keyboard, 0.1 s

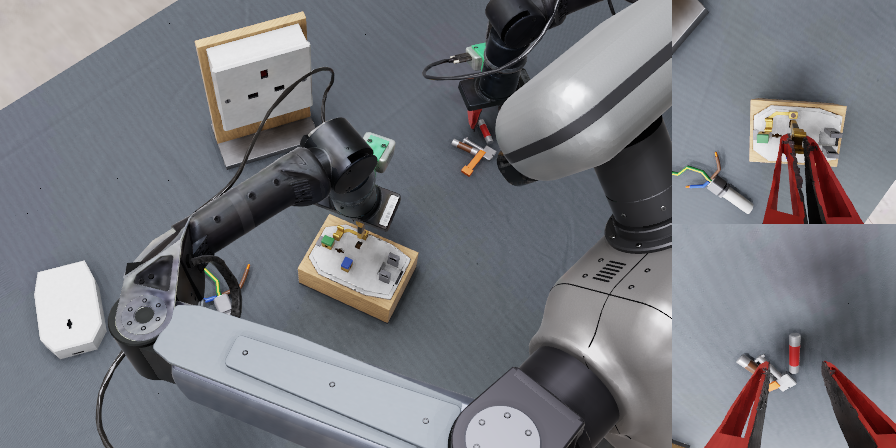R 245 1099 806, 0 100 0, 96 0 26, 42. L 34 995 569, 14 96 23, 91 -3 -42, 10. Camera 1132, 0 87 49, 100 0 0

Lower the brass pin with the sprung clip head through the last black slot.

L> x10
